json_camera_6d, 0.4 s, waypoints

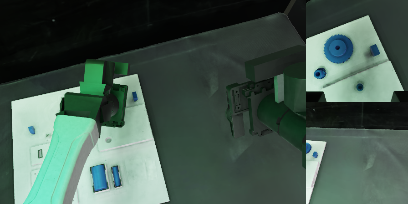R 186 17 563, -23 -37 90, 95 -30 12, 73. L -102 46 737, 9 -5 99, 99 12 -9, 27. Camera 757, -2 -42 -91
{"right": {"position": [0.186, 0.017, 0.563], "rotation": [-0.227, -0.879, -0.419, 0.945, -0.302, 0.122], "gripper": 0.073}, "left": {"position": [-0.102, 0.046, 0.737], "rotation": [0.116, -0.991, -0.058, 0.989, 0.121, -0.089], "gripper": 0.027}}

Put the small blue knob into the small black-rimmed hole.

{"right": {"position": [0.186, 0.017, 0.563], "rotation": [-0.228, -0.880, -0.417, 0.945, -0.303, 0.122], "gripper": 0.073}, "left": {"position": [-0.095, 0.039, 0.778], "rotation": [0.118, -0.992, -0.051, 0.989, 0.122, -0.089], "gripper": 0.027}}
